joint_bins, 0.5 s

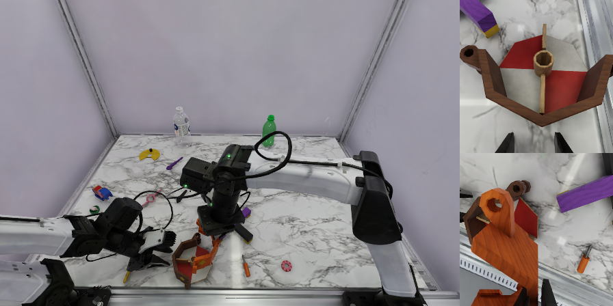R joints 71 123 114 -74 -7 50, 128 31 130, -6 17 -98, 36 -92 -18, 7. L joints -43 67 13 0 31 36, 115 174 28, 2 -72 -70, -100 -2 -1, 37. Camera -174 1 659, 77 -1 -64, 0 -100 1

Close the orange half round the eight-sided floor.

133 150 135 133 132 129 0 129 129 128 127 129 129 96
